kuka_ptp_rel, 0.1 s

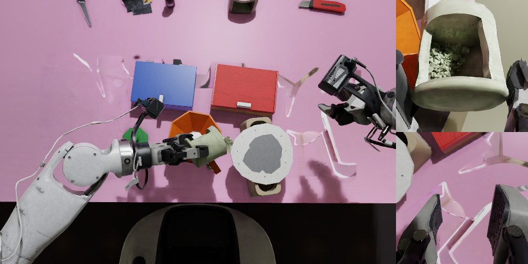R joints -45 -18 47 -105 -17 -28 55, 435 -275 204, 33 47 -82, 82 -58 0, 42. L joints 80 -57 -58 -103 -6 -8 -46, 327 4 163, 19 -94 -27, -24 -31 92, 78. Camera 229 3 925, 17 0 -98, 2 -100 0

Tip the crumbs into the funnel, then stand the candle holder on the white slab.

R: GRIP(42.7)
L: PTP_REL {A1 0.06, A2 -0.79, A3 -0.49, A4 1.51, A5 -3.11, A6 0.96, A7 -1.08}
L: GRIP(38.0)
